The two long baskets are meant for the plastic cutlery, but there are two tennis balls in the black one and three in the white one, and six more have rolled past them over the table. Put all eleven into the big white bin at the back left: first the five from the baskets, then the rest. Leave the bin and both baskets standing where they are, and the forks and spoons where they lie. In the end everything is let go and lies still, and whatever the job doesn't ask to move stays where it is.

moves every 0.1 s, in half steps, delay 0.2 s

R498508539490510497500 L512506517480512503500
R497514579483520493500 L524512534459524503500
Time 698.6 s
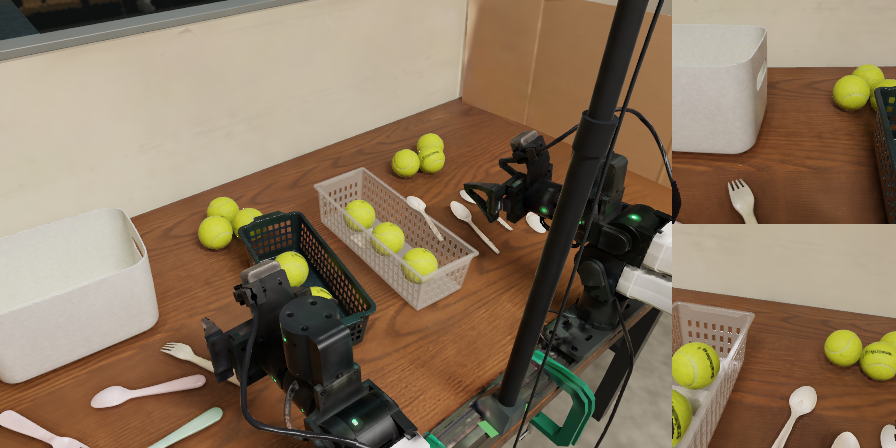C537 R565619442437511577576487564092 L469622367440514578579502561092

R499538616463528485500 L533504546446534508500
R499526633457530485500 L532472550451540517500
R495500647459530493500 L531468549452544521500
R491490655461530496500 L531474547450548521500
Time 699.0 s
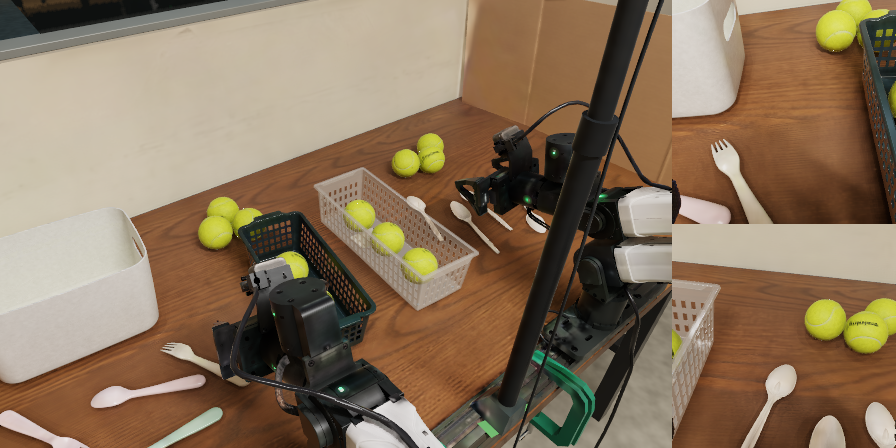C537 R565626455447528580581488557092 L472630371449537578586512550092

R492490657459528497500 L529474547452550521500
R492496657456528496500 L528470550455552522500
R491496659457528498500 L526470552456554521500
R491496661457528498500 L526470552458556519500
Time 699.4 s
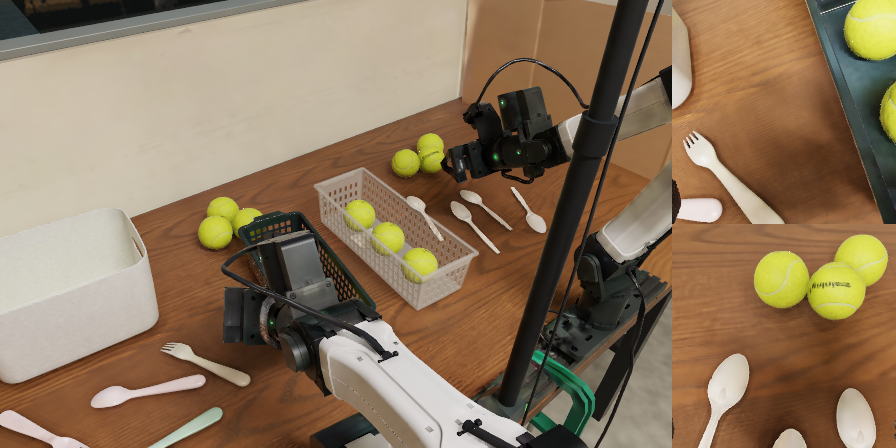C537 R565631479465557574588495546092 L477632376465561571593528523092

R492498663460528499500 L524474553459558516500
R493500665461528498500 L524474553461560515500
R493504659468526498500 L523474556464562512500
R494506650472524499500 L526478557465562510500
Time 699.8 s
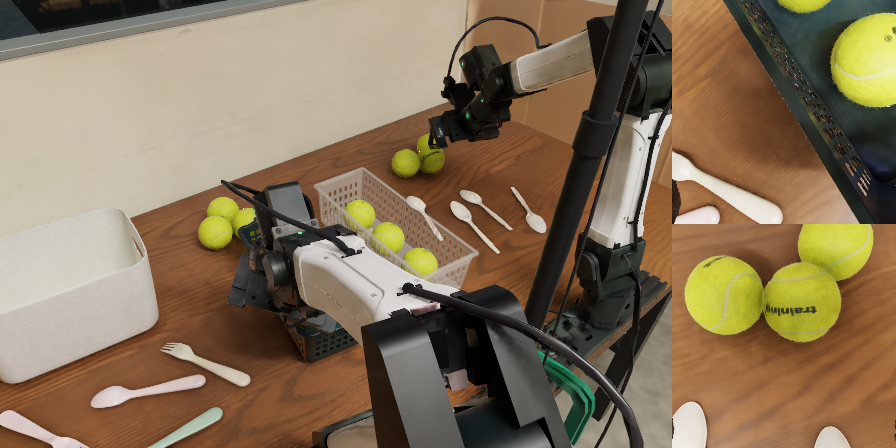C537 R563635503479580556594500535092 L482634380480582554594532487092

R495514628481522500500 L526482559465564508500
R498520613488518502500 L527484561466566505500
R501514571494514502500 L528486562469566502500
R504506543501510502500 L528490562470566500500
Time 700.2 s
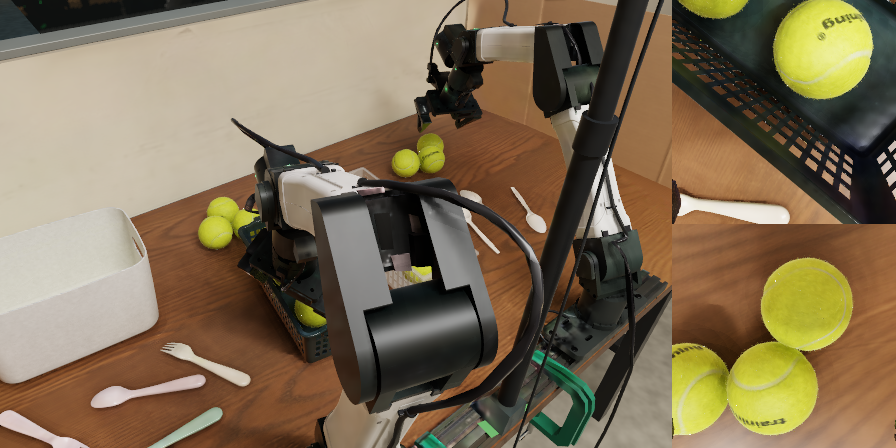C537 R561638524487591540597503525092 L486636385492594533584523452092

R507496521503508503500 L532498563469566496500
R506492517503506503500 L532508563468566494500
R507498515503506501500 L522504552484548495500
R507498515503506501500 L512496536499530496500
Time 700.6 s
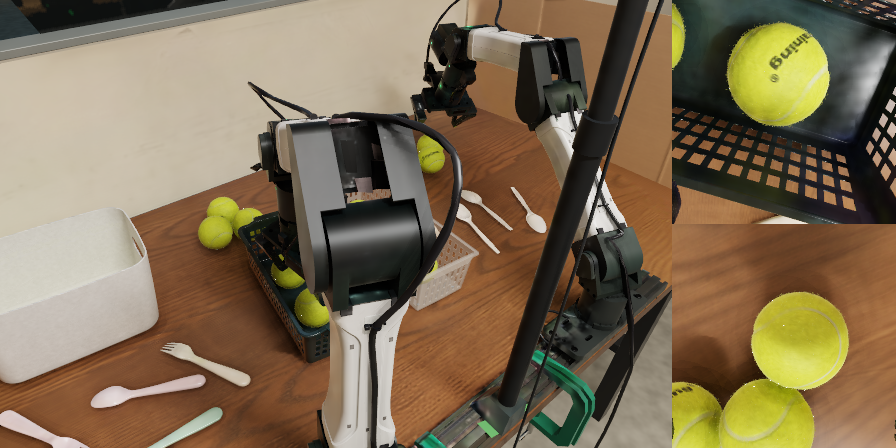C537 R561639529488592538597503523092 L490637392501600508565505424092

R508504510 L506484523508516497500
R506508506 L508482523508510497500
R505506502 L507482521508506497500
L507482521508506497500
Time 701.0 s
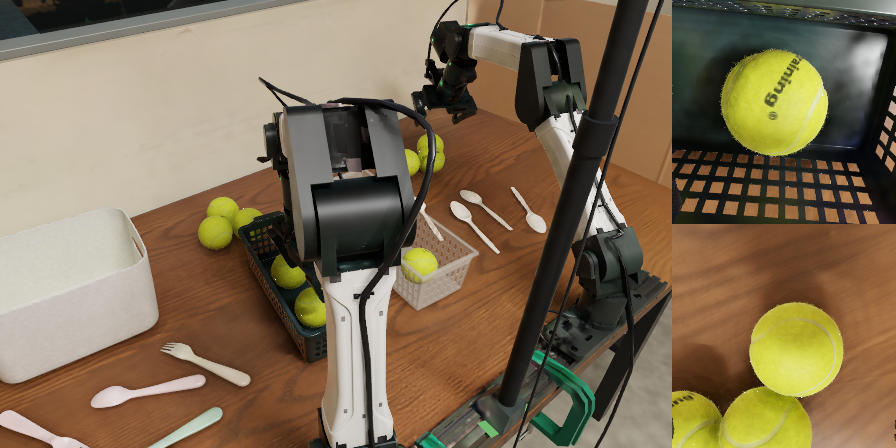C537 R561639531488591539598504521092 L492640395503600501554499416092

L508488516505504496500
L505494509
L503500503
hold
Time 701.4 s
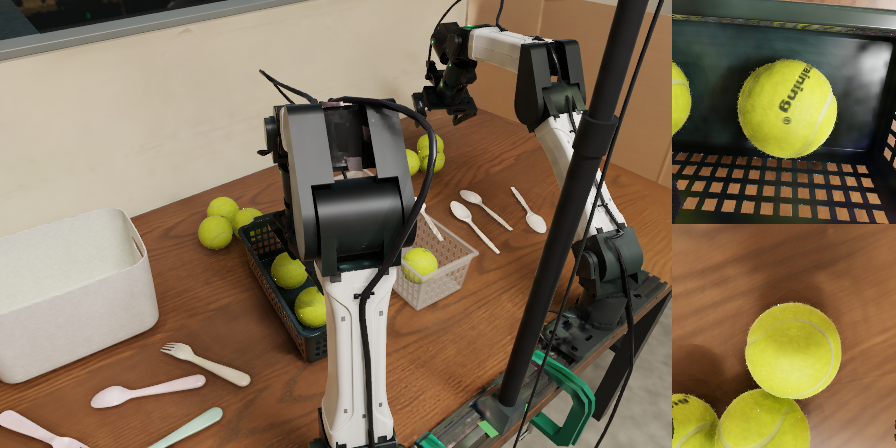C537 R562639531488591539598504520092 L492637397504600504552501414092

hold
hold
hold
hold
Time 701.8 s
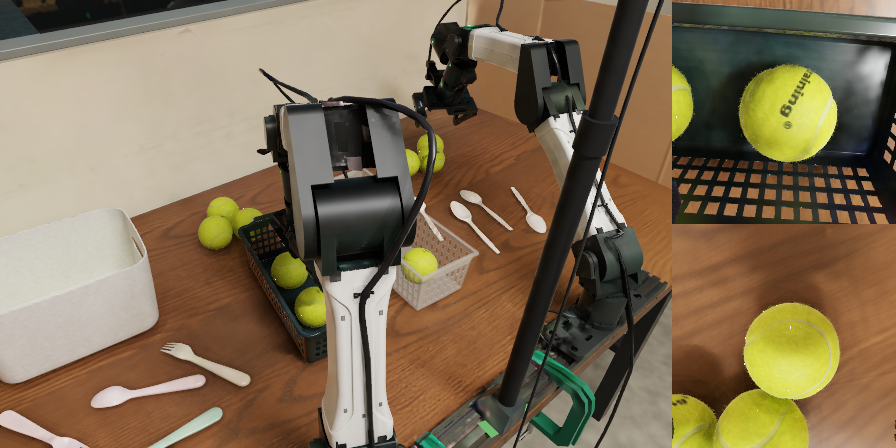C537 R562639531488591539598504520092 L492637397505600504551501414092

hold
L501540502
L504578505
L506604494
L509608478489498498500
L507590478491498499500
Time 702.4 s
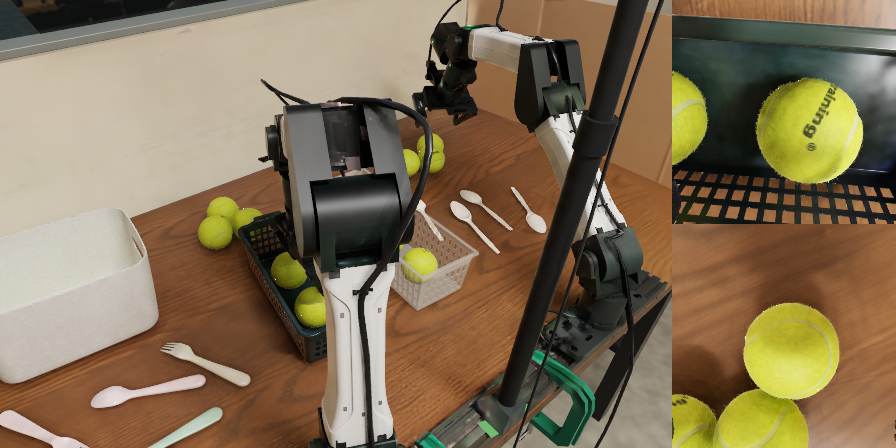C537 R562639531488591539598504520092 L492643400504600508551504414092

L507576483494498500500
L506550481494498500500
L504530480494496500500
L502516482496496499500
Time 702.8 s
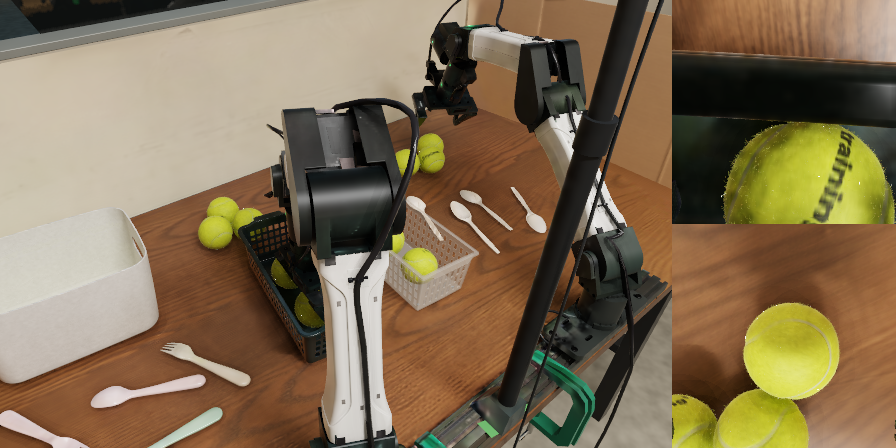C537 R562639531488591539598504520092 L493657400505600506550502413092

L501514485
L501514485
L501514485
L502510487
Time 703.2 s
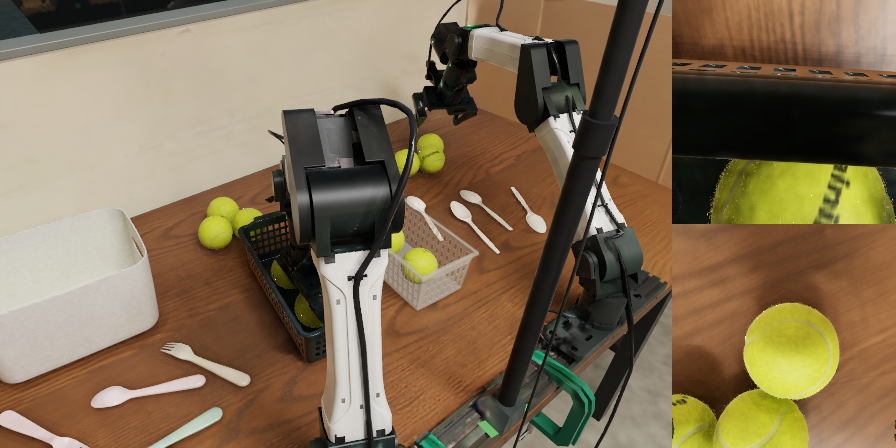C537 R562639531488591539598504520092 L493658400505600505550502413092

L499506492
hold
hold
hold
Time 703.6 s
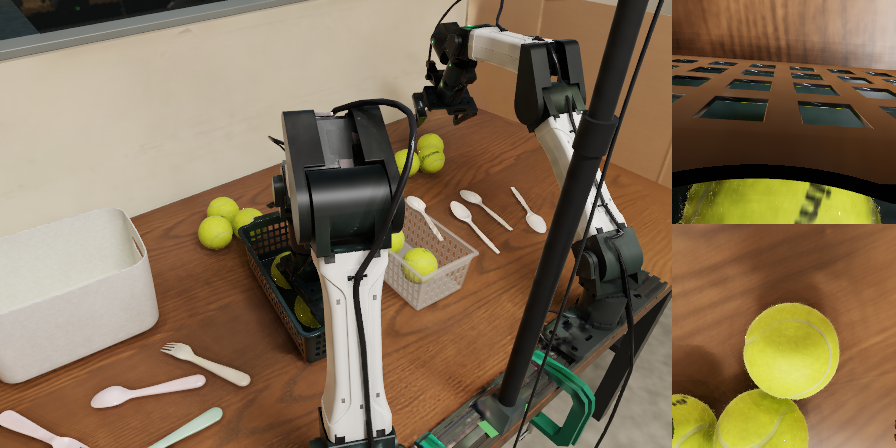C537 R562639531488591539598504520092 L494659398505600503551500414092

hold
L498498501500500500460
L498498501500500500460
L498498501500500500460
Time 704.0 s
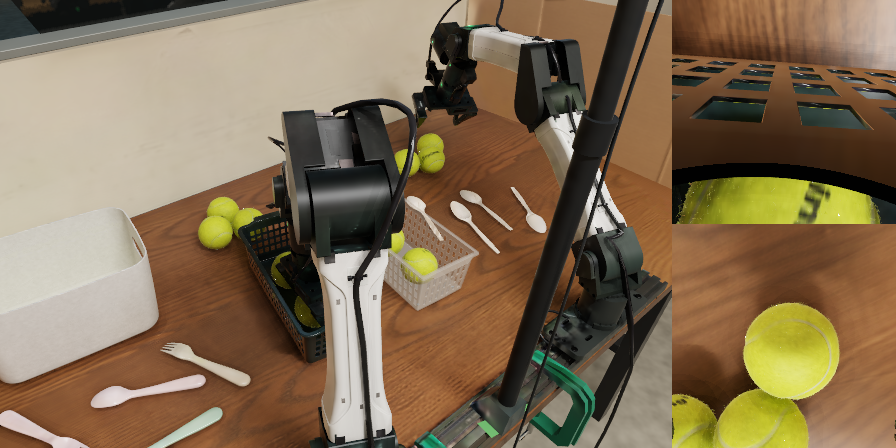C537 R562639531488591539598504520092 L494659398505600503551500414082

L500498500500500500460
L500498500500500500460
L500498500500500500460
L497454499510498503490
